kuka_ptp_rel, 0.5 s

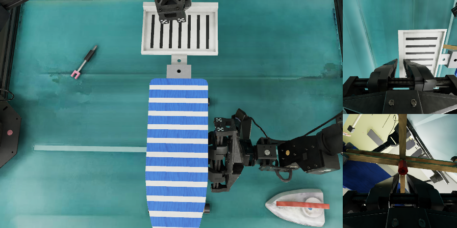R joints 15 17 49 16 -68 125, -66 -7 144, 1 100 0, -66 0 -75, 11. L joints 28 27 -31 -5 84 29, 223 -5 213, -1 -20 -98, -100 3 0, 10. Camera -164 5 799, 27 1 -96, 0 -100 -1

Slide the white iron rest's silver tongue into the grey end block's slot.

R: GRIP(0.0)
L: PTP_REL {A1 -0.47, A2 -0.63, A3 1.09, A4 0.42, A5 -0.90, A6 -0.54}
L: GRIP(0.0)
